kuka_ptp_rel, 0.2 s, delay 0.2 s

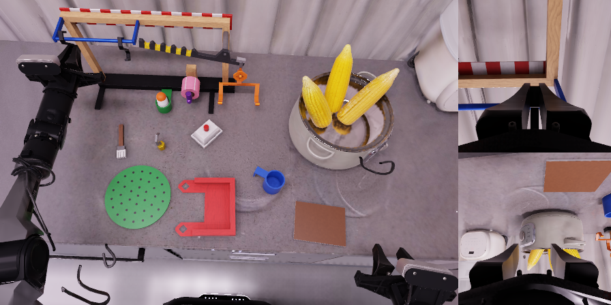R joints -25 31 -35 21 48 -25, 198 -326 172, 81 -10 -57, 12 99 0, 41. L joints 9 117 -94 29 -20 -26, 622 366 233, 100 1 0, -1 100 1, 9. Camera 139 0 772, 40 -1 -91, 3 -100 2

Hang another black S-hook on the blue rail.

L: PTP_REL {A1 -0.07, A2 1.20, A3 -0.14, A4 -2.17, A5 -1.38, A6 2.20}
L: GRIP(0.0)
